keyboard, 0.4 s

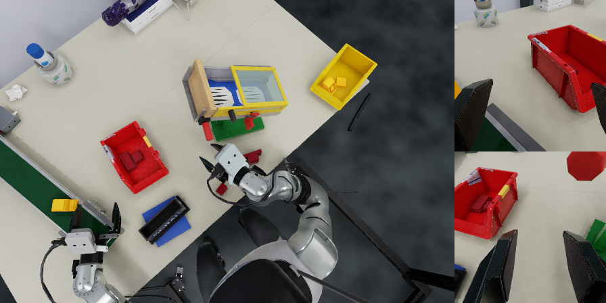R -46 675 180, -74 31 60, 64 4 77, 39. L -321 707 47, -8 16 98, 100 4 7, 82. Camera 823, 0 96 26, 100 0 0

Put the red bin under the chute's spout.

R> a46 f9 e3
